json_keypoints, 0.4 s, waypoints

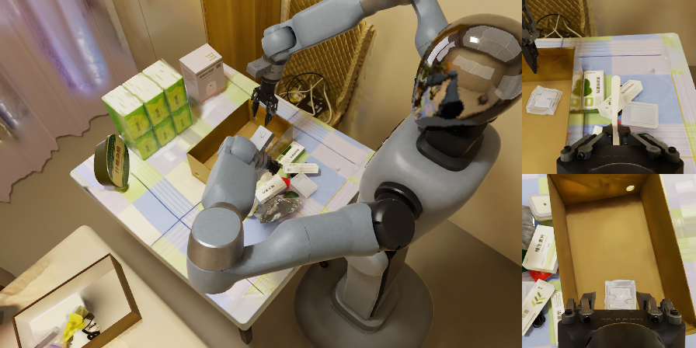R 538 -38 170, 3 24 -97, 99 -15 -1, 57. L 372 67 163, 0 -57 -82, -100 1 0, 9. Camera -27 612 1170, 35 -41 -84, -76 -66 0
{"right": {"points": [534.4, -66.0, 286.8, 499.5, -32.2, 170.5, 576.0, -43.4, 169.9]}, "left": {"points": [371.8, 135.8, 261.6, 357.3, 67.1, 163.3, 386.0, 66.9, 163.4]}}

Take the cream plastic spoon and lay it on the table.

{"right": {"points": [379.4, -37.7, 335.6, 350.9, 2.6, 222.2, 410.1, 1.4, 222.4]}, "left": {"points": [371.9, 135.9, 261.7, 361.8, 67.2, 163.3, 381.8, 67.1, 163.4]}}
